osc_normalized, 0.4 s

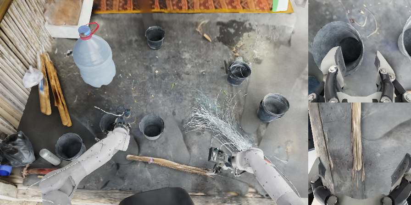R 361 -262 154, 13 74 -66, 96 -25 -10, 125. L 573 196 154, 68 5 -74, -14 -97 -19, 56. Camera 79 -3 1352, 47 2 -88, 2 -100 -1

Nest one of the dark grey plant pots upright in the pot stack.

[0.000, 0.000, 0.000, 0.000, 0.000, 0.000, -1.00, 0.062, -0.017, -0.025, 0.027, 0.021, 0.012, 0.13]
